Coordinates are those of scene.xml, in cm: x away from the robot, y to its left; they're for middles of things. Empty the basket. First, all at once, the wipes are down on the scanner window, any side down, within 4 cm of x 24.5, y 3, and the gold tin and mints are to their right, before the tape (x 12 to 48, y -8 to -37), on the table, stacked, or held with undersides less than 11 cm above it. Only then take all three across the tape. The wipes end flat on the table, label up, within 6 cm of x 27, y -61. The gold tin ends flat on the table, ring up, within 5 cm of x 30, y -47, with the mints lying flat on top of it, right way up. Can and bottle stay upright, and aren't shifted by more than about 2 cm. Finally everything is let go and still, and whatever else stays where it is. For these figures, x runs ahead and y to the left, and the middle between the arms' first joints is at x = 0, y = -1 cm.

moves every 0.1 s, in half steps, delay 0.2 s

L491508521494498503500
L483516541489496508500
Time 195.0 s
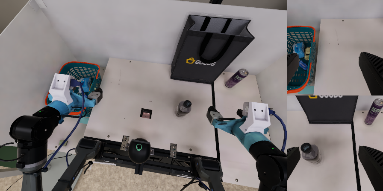C565 R582626295507565576599502489094 L443623315512562577599500484094

L476526560485496510500
L471526571483496510500
L466524573485496510500
L459522572487496508500
L455524569489496506500
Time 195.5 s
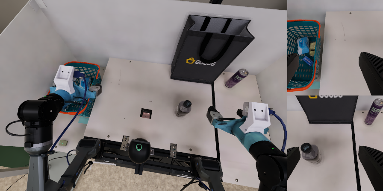C565 R582626295507565576599502489094 L438629324505571570599505488094

L454524565490496503500
L452528561490498501500
L448530560490498501500
L445528556492498501500
L442530550492496501500
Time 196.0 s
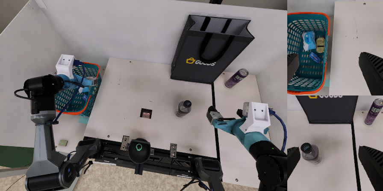C565 R582626295507565576599502489094 L428638336500580560599507491094

L440532547494496499500
L439532543494496499500
L437534539494496499500
L434536537494496499500
L434536533495498497500
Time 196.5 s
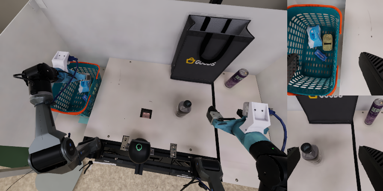C565 R582626295507565576599502489094 L415647344499585552600506494094

L433538529497498496500
L433538525497496496500
L436536523497496496500
L456522518
L464516515502498498500
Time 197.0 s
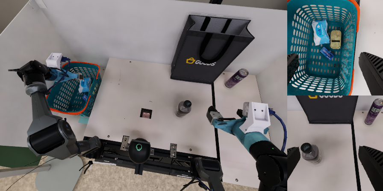C565 R582626295507565576599502489094 L401657348500589546600502496094

L465514513502498498500
L467512513
L469512510
L475508511502498500500
L479504511
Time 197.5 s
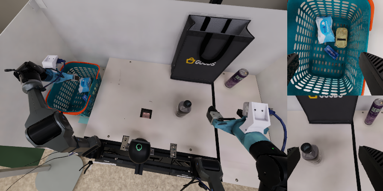C565 R582626295507565576599502489094 L393663349501590543600500498094

L483502510
L483504510
L483504510502500500500
L483502510
L489498510
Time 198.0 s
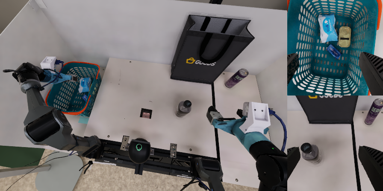C565 R582626295507565576599502489094 L390665349501591542600500499094

L495496509
L497494508
L499494508
L499494508
L499494508
L499494506
L499496504
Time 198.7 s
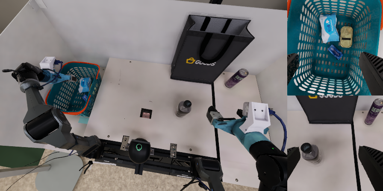C565 R582626295507565576599502489094 L388666350501591542600500499094

hold
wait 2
L498520514500496500500
L496542529498492502500
L495562539497488505500
L500578544495486505500
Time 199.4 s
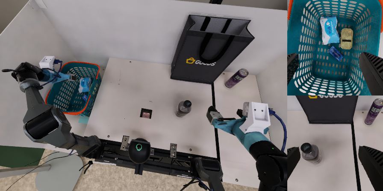C565 R582626295507565576599502489094 L387667352500590544600500500094

L500582542493486507500
L498582543493486507500
L496578543493488507500
L496578543495488507500
L496576543495488509500
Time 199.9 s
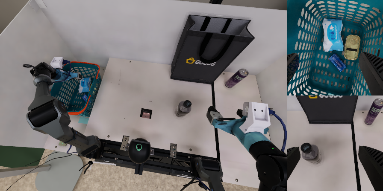C565 R582626295507565576599502489094 L387681362493591541600503509094

L496574547495486509500
L496572547495488509500
L495568551495488509500
L495566551495488511500
L495560549497488510500
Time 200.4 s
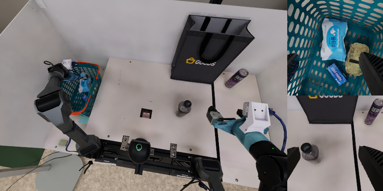C565 R582626295507565576599502489094 L386698371487592536598508518094

L497540535499492508500
L498532529499494506500
L498526527499494506500
L498526527499496506500
L501524524499496506500
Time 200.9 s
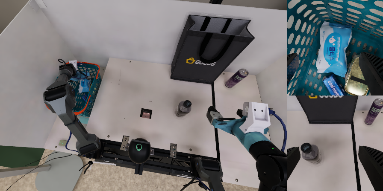C565 R582626295507565576599502489094 L385710378480593531596512524094

L501518520
L500512516
L500510514501498504500
L500508514
L502508516
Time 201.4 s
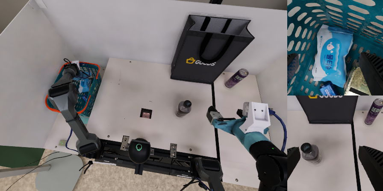C565 R582626295507565576599502489094 L384716381478593530595514527094

L502508514501500504500
L503504510
L503500508
L503496506
L503494506
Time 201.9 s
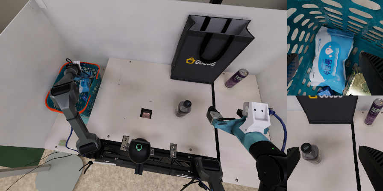C565 R582626295507565576599502489094 L384718383477593529595515529094

L503494506
L503494506
L503494506
L501496504
L500496502
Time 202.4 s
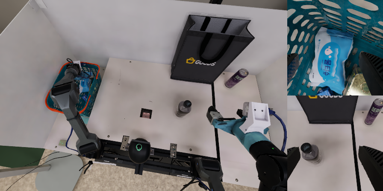C565 R582626295507565576599502489094 L384718383476593529595515528094

hold
hold
L495522495495500493500
L490542489490502487500
L492542485490502487500
L491550481490500489500
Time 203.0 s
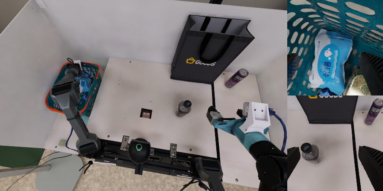C565 R582626295507565576599502489094 L384719385476592530595515527094

L494546485493498493500
L495544491495498495500
L495530495
L496524499
L494520501
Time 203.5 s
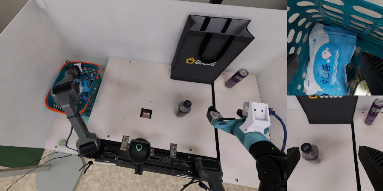C565 R582626295507565576599502489094 L383726383481595526596512526094

L494522499
L494524497
L494524497
L494526497
L494520497
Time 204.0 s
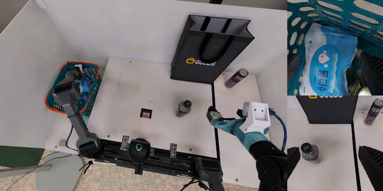C565 R582626295507565576599502489094 L383731383481595526596512526094

L495512497
L495508497
L495506497
L495506497
L495506497
L495506497
L495504497
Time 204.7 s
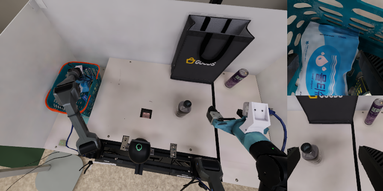C565 R582626295507565576599502489094 L383733383481595526596512526094

L495502497
L495502497
L495502497
L496502499
L496502499
L495502497
L496502499
L498500498
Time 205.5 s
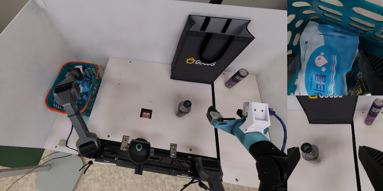C565 R582626295507565576599502489094 L383733383482595526596511527094

hold
hold
hold
L500500500500500500460
L500500500500500500460
L506500501500502500460
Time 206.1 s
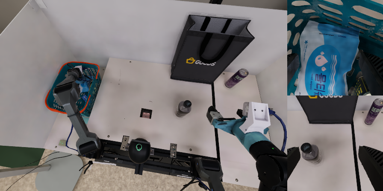C565 R582626295507565576599502489094 L383733383482595526596511527094

L508500503500502500460
L508500503500502500460
L506500501500502500460
L504500501
L504500501
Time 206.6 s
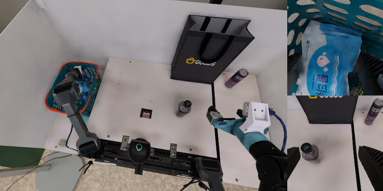C565 R582626295507565576599502489094 L381733383482595526596511528081

L504500501
L504500501
L504500501
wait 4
L502474500
L502450500
L502410500
L498372502
L495344507
L493332509
L495330507
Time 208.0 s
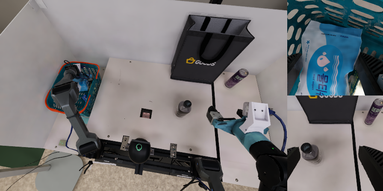C565 R582626295507565576599502489094 L383723382483596524596511526081

L497334505
L504338497504498501490
L513340492506500501490
L535370479
L552402469
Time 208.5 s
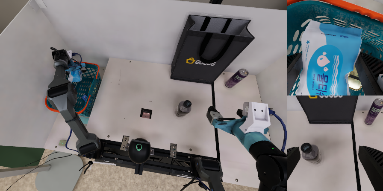C565 R582626295507565576599502489094 L382694384482595525596512526081

L566426463
L573456456500498498490
L572472452
L568480452498496500490
L542478470
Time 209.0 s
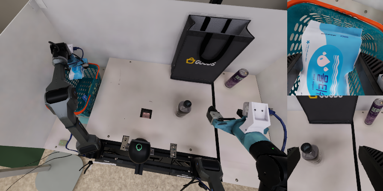C565 R582626295507565576599502489094 L395679378483595527597510524081

L543476474
L549476471506496503490
L562478465506498503490
L545478476506498501490
L545480476506498501490
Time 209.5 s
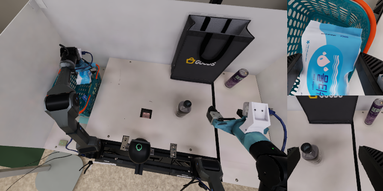C565 R582626295507565576599502489094 L409679370483596523597511523081

L549480471506496503490
L562482465506496503490
L545482476506496501490
L545482476506496501490
L549482473506498501490
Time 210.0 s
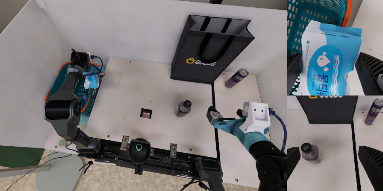C565 R582626295507565576599502489094 L422679362483596523597511522080

L562482465506498503490
L545482476506498501490
L545484476506496501490
L551484471506496501490
L562486465506496501490
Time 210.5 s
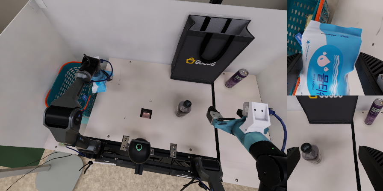C565 R582626295507565576599502489094 L435678356483596524597512521080

L545486474504496501490
L543486472504496501490
L548486465
L559488458
L540488466
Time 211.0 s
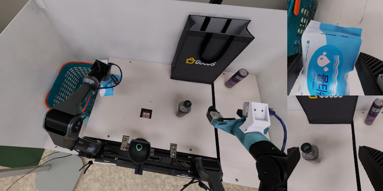C565 R582626295507565576599502489094 L447678350483595526597511521080

L540488468
L546488466
L557488458503496504490
L538488469
L538490469502496500490
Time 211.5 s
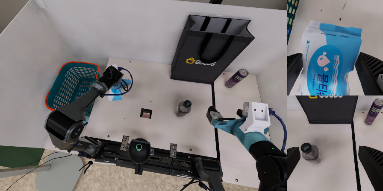C565 R582626295507565576599502489094 L461678343483595527597512520080

L544490466504498499490
L557490460506498497490
L538488471506498499490
L538488471506496497490
L544488470506498497490
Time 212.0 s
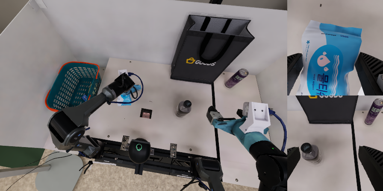C565 R582626295507565576599502489094 L475679336486595529598509518080

L557488462505498495490
L539490473506498497490
L541490476506496497490
L549492475505498495490
L562492469505498493490
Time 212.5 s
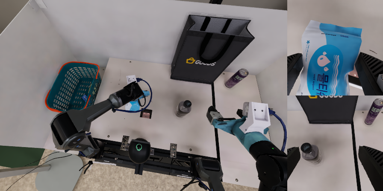C565 R582626295507565576599502489094 L486678329490594531599505516080

L546490480503498495490
L548496479
L554504479502496498490
L565510471
L544504482
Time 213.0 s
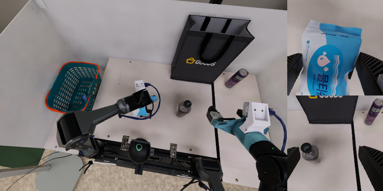C565 R582626295507565576599502489094 L498679322495594533599501514080

L519524493499492506490
L499540504498490512490
L491548507496490517490
L493542507498490514490
L495526509499492510490
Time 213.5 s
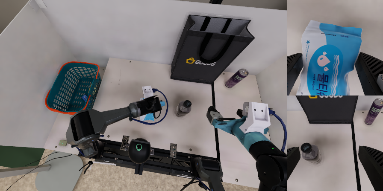C565 R582626295507565576599502489094 L506685318492595531599503515080

L497518510501494508490
L497512510503496506490
L497510510505496503490
L498508512504496501490
L497510510504496501490
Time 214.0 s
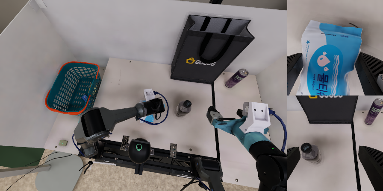C565 R582626295507565576599502489094 L505694317484595527598512518080

L493512509503496504490
L491514509503496506490
L491508507503496504490
L491502507
L493500507
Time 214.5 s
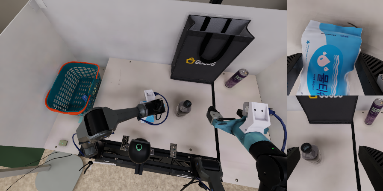C565 R582626295507565576599502489094 L506697317483595528598512518080

L491500507
L491498507
L491500507
L493500505
L495500505
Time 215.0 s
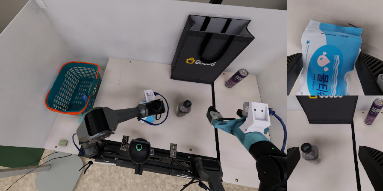C565 R582626295507565576599502489094 L506697318483594528597512519080

L496500503
hold
L498500500500500502515
L498500500500500502515
L498500500498500502512
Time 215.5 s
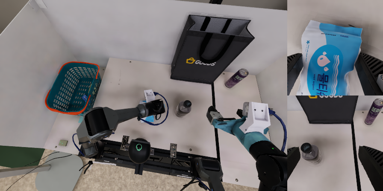C565 R582626295507565576599502489094 L506697318483594529597512519081

hold
hold
hold
hold
L505478491500500498500
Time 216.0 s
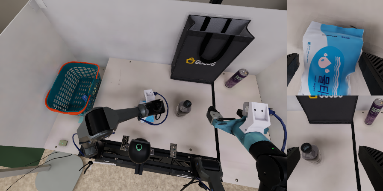C565 R582626295507565576599502489094 L505698318481594529597513519094

L508458485499500496500
L513422478504504483500
L518390471508510471500
L490408489505510477500
L455446508501508492500
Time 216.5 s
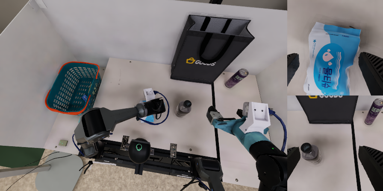C565 R582626295507565576599502489094 L506690317485594530598509520094

L432480519496506503500
L419494529495502507500
L419496531493502507500
L421496531493504507500
L446498519495504505500
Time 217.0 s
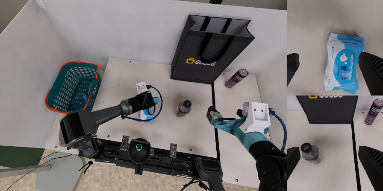C565 R582626295507565576599502489094 L497680321491595531599504516094

L446498517494504503500
L438498523494504499500
L425498528494506499500
L448498521
L453498523499506496500
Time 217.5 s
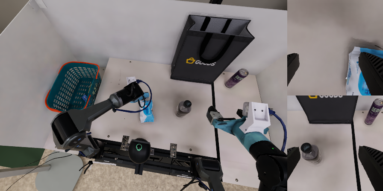C565 R582626295507565576599502489094 L484680326488596527599508515094

L449498529501506492500
L436496537501508490500
L455496528501506492500
L455496528501508492500
L450498531501508492500
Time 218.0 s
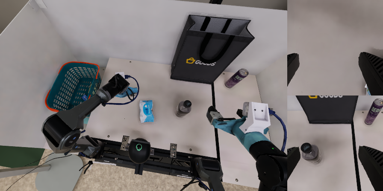C565 R582626295507565576599502489094 L468680333489597523599508513094

L436496537501508492500
L455496528503508494500
L456496530503508492500
L450494535503508492500
L437494541503508492500
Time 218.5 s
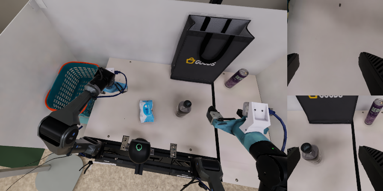C565 R582626295507565576599502489094 L456680339492598521599506509094

L458492536505506493500
L457494538505506493500
L451496543503506492500
L438496549503508492500
L455496536503506495500
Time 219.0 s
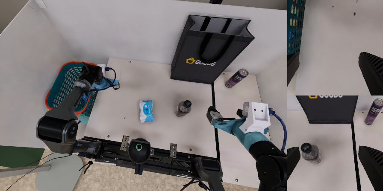C565 R582626295507565576599502489094 L445679343496598520600503507094

L454498533501506496500
L448498535499506494500
L435498541499508494500
L453498529499506494500
L453498529501506496500
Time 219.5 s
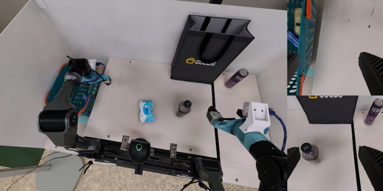C565 R582626295507565576599502489094 L433679351500598519600499504094

L448498533503506495500
L437496541503506495500
L452496531503504495500
L452496531506504497500
L446496534508504499500
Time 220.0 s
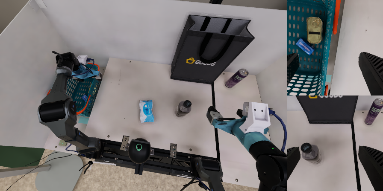C565 R582626295507565576599502489094 L418679358504598519600496500094

L435496541512504498500
L452496531510504499500
L454508531508504499500
L449518537508504501500
L439526543508504501500
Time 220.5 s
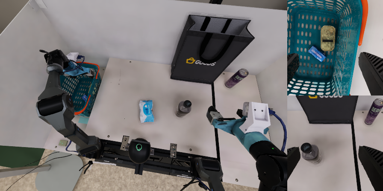C565 R582626295507565576599502489094 L406680364504597522600496499094

L448546535502504498500
L464562529497504496500
L477574525493504493500
L491580519493504493500
L498582514493502493500
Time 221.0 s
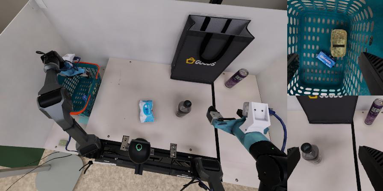C565 R582626295507565576599502489094 L396690368507598519600494496094

L502576512495502495500
L500554514
L500544514
L500540512
L501540510
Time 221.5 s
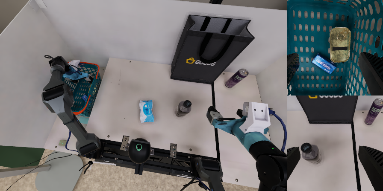C565 R582626295507565576599502489094 L395705369511599512599489494094

L501538508
L501532506
L501524508
L501520508
L501520508
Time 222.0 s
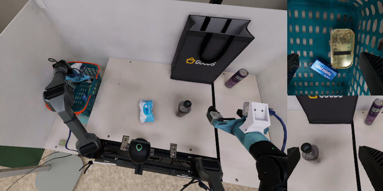C565 R582626295507565576599502489094 L395712369511599512599490494094

L501520506
L501520506
L503514506
L501508506
L501504506
